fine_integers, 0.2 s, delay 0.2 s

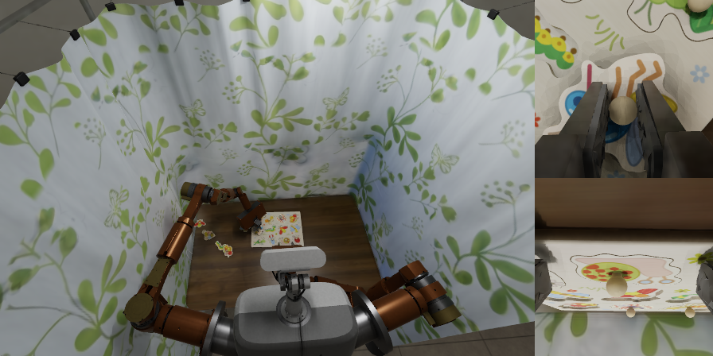R 404 -48 24, 71 -2 -71, 3 100 0, 66. L 504 99 36, -32 -28 -90, -64 77 -1, 11. Camera -125 61 1298, 62 -2 -78, -6 -100 -2
40431,-4756,2429,402,23542,-147,6567,50411,9943,3593,9250,-25568,2189,1091

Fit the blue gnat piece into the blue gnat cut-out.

40282,-4786,2244,508,23707,-198,6470,50442,9951,3150,9240,-25556,2166,0
